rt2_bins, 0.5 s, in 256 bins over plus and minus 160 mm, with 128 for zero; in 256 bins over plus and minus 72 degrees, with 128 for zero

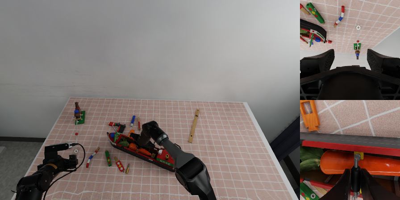R 406 40 65, 10 29 -95, -34 -89 -31, 11. L 253 343 216, 67 12 -73, -18 98 0, 71. Camera -43 -37 890, 70 2 -71, 3 -100 0

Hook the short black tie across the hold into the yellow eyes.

0 129 127 126 128 127 127 255 128 128 128 128 128 128 70
